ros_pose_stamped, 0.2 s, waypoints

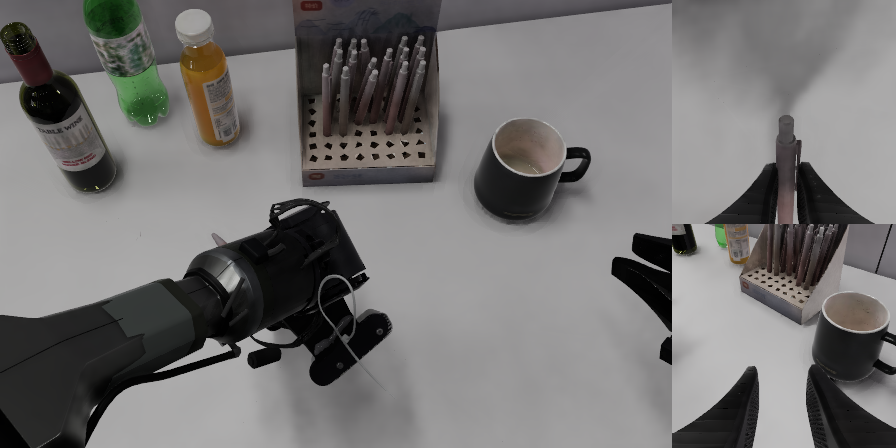R 244 -259 169, 74 57 -36, 61 -79 -1, 25. L 293 66 73, 30 19 -93, -55 84 0, 10. Camera 13 38 697, 49 -7 -87, -13 -99 0
right_pose: {position: {x: 0.2438, y: -0.2591, z: 0.1693}, orientation: {x: -0.781, y: -0.264, z: -0.535, w: 0.184}}
right_gripper: {position: 0.0249}
left_pose: {position: {x: 0.2930, y: 0.0660, z: 0.0727}, orientation: {x: -0.280, y: 0.942, z: 0.051, w: 0.175}}
left_gripper: {position: 0.0105}

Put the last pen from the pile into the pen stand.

right_pose: {position: {x: 0.2441, y: -0.2592, z: 0.1699}, orientation: {x: -0.780, y: -0.266, z: -0.536, w: 0.183}}
right_gripper: {position: 0.0248}
left_pose: {position: {x: 0.2930, y: 0.0474, z: 0.0960}, orientation: {x: -0.278, y: 0.943, z: 0.052, w: 0.172}}
left_gripper: {position: 0.0000}
